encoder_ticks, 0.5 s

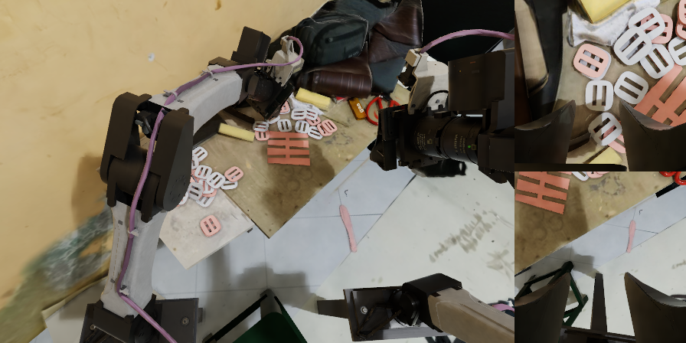R joints 11 64 64 -51 1 0, 268 -219 200, 62 10 -78, 18 -98 1, 61. L joints -26 134 109 -24 19 22, 503 -26 53, 41 -57 -71, -82 -57 -2, 50. Camera 25 56 619, 44 -5 -89, -5 -100 3
2177,2772,2775,1463,2061,2051,61,1752,3568,3283,1778,2266,2298,50

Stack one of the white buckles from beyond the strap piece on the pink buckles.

2177,2772,2775,1463,2061,2051,61,1756,3587,3278,1801,2289,2319,50
